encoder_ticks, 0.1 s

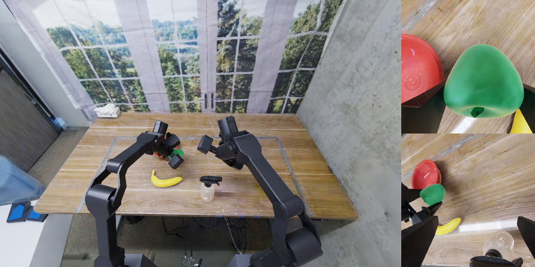R joints 19 90 87 -53 -6 40, 373 -102 231, 49 29 -83, -21 -88 -43, 86. L joints -14 117 94 -40 14 34, 471 91 101, 37 -34 -87, -76 -64 -7, 62. Camera -64 -42 797, 71 0 -71, 0 -100 0
2263,3071,3040,1441,1977,2499,86,1890,3384,3121,1590,2210,2432,62

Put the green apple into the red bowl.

2338,3208,3171,1384,1944,2697,86,1923,3461,3288,1511,2115,2324,21
